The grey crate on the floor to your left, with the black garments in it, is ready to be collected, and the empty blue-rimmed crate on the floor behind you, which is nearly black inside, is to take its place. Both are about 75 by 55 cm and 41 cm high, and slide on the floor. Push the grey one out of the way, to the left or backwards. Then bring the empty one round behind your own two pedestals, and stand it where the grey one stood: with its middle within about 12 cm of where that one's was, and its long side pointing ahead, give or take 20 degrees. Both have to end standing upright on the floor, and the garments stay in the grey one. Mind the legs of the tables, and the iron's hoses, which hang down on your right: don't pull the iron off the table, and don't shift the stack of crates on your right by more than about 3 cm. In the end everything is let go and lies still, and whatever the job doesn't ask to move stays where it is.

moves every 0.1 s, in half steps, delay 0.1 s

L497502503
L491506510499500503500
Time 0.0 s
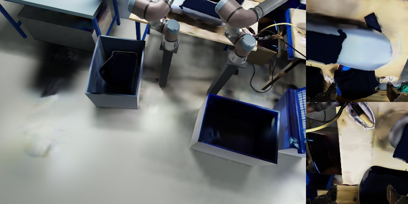C566 R730725592511588546403499525087 L551722635511587548403500523087

L479514522500498504500
L464526534499498507500
L444538549498496512500
L424552562495494515500
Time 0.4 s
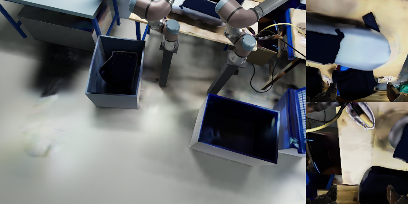C566 R730725592511588546403499525087 L549724637510587548403499523087

L400566571494494518500
L373580580491492521500
L343596581489492522500
L311612577486492525500
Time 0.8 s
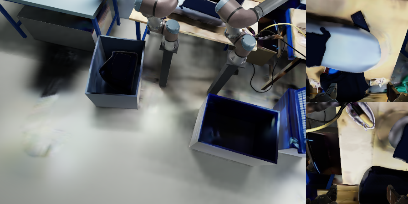C566 R730725592511588546403499525087 L538731645502589546402492520087

L279628567484492524500
L322604547486494519500
L299616531485492517500
L273630511483492518500
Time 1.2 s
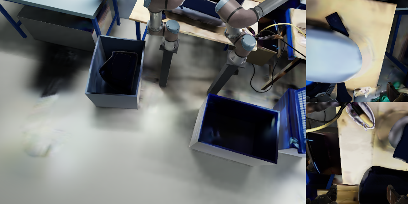C566 R730725592511588546403499525087 L512745655491591540403483518087

L313608503486494514500
L278628481482494514500
L248650450479492513500
L294624450482494509500
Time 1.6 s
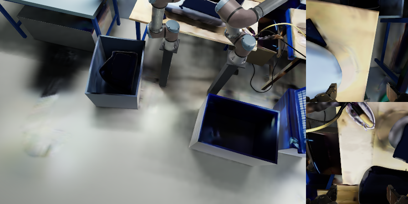C566 R730725592511588546403499525087 L487760655484593534404478516087

L262648416480492508500
L324610429485494506500
L291638391481494506500
L343606411486496503500
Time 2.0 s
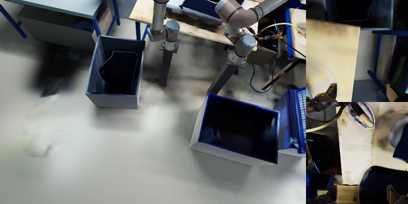C566 R730725592511588546403499525087 L461775646480594526404476515087

L308638363482496503500
L355608389486496502500
L322642335481496501500
L366610367487496501500
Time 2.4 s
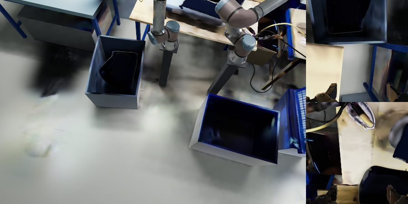C566 R730725592511588546403499525087 L443788634479596520404475515087

L342644310482494499500
L383612347487496499500
L367646286483494496500
L402614330488496496500
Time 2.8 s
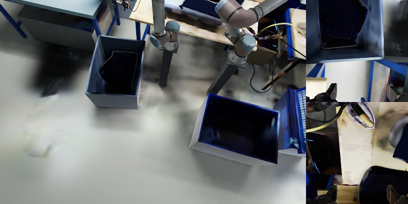C566 R730725592511588546403499525087 L425803615478597513404476515087

L395646269485496495500
L425614317490496496500
L426644256488496492500
L450612309491496493500
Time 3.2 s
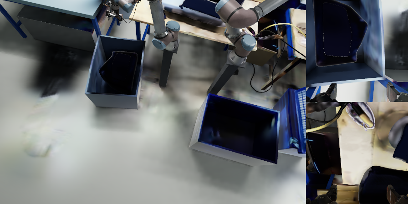C566 R730725592511588546403499525087 L413818591479598507403479514087

L459642251490496491500
L475608307491496493500
L492636253490496491500
L502606309493498492500
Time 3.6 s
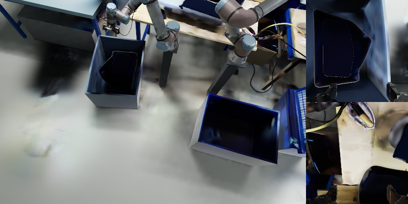C566 R730725592511588546403499525087 L406835562483598502402483513087

L522632258494496490500
L524602315495498493500
L549626270495496489500
L543596325497496493500
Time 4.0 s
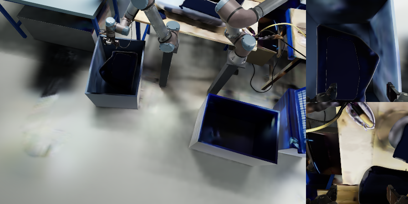C566 R730725592511588546403499525087 L408847539486599500402486513087

L573618287496496491500
L604632263497496488500
L592610307498496490500
L621620293500496489500
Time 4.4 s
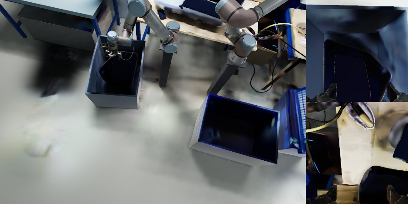C566 R730725592511588546403499525087 L417862510490599498401491511087

L644622296500496489500
L619596343501498491500
L639600344501498491500
L650600354503498490500
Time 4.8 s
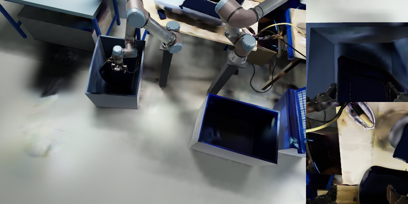C566 R730725592511588546403499525087 L431875488494600497401494510087

L665602359503496490500
L669598370503496492500
L661588391503496492500
L644574413504496494500
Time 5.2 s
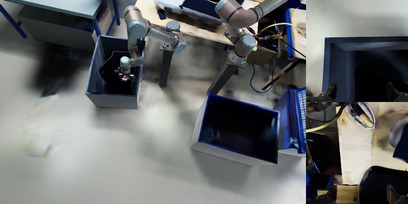C566 R730725592511588546403499525087 L448886473498600498400498509087

L616560435504498494500
L586542456
L557528475
L533516486
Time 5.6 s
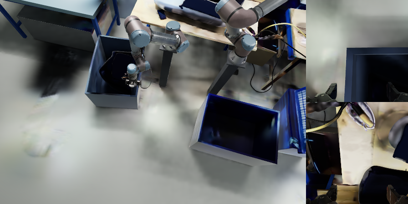C566 R730725592511588546403499525087 L463893464500600500400500508087

L517510495
L510506498
L506504500
L504502500
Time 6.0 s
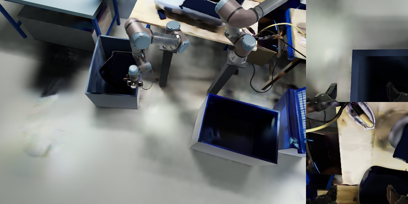C566 R730725592511588546403499525087 L465894463500600500400500508087

hold
hold
hold
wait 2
L502512499500500500460
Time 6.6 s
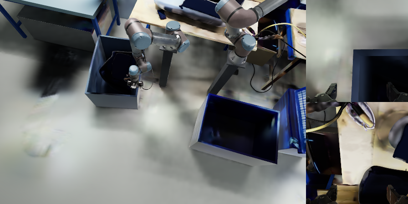C566 R730725592511588546403499525087 L465895463501600500400500508087

L504524498500502500460
L506534500501502502460
L506542498
L508544499499504503473
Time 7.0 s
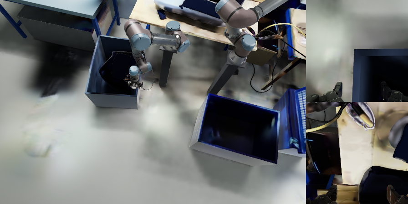C566 R730725592511588546403499525087 L466897463501600500400501508062

L508546499498504501489
L507540497
L506542498
L506542498
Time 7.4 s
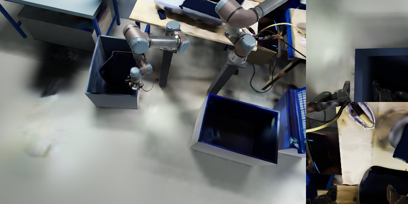C566 R730725592511588546403499525087 L467902463500600500400500510043

L504546498
L504548498
L503548497
L503548497
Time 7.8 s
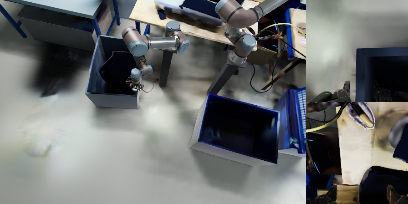C566 R730725592511588546403499525087 L468907463500600500400500510043

L503542497500502500500
L501540497
L501540497
L499538498
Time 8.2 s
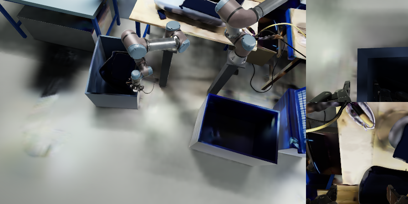C566 R730725592511588546403499525087 L469913463500600500401500511043

L499538498
L499534498
L499532498
L499530498
